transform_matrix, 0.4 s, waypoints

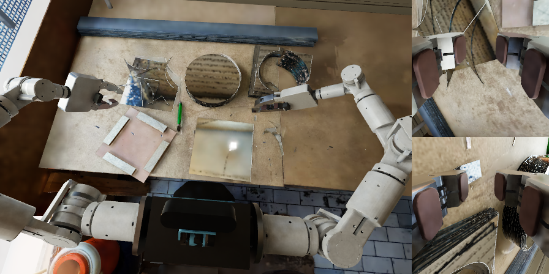R 614 -270 31, 7 74 -67, 9 67 74, 50. L 558 475 132, 44 -27 -86, -73 45 -51, 51. Camera 68 -9 1088, 31 2 -95, 8 -100 1
right matrix: -0.994 0.091 0.066 0.614 0.110 0.668 0.736 -0.270 0.023 0.739 -0.674 0.031; gripper: 0.050
left matrix: -0.524 -0.730 0.439 0.558 -0.852 0.451 -0.265 0.475 -0.004 -0.513 -0.858 0.132; gripper: 0.051

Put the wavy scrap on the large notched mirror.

right matrix: -0.991 0.109 0.081 0.612 0.134 0.670 0.730 -0.296 0.025 0.734 -0.679 0.030
left matrix: -0.524 -0.732 0.435 0.554 -0.852 0.450 -0.268 0.476 0.000 -0.511 -0.860 0.127
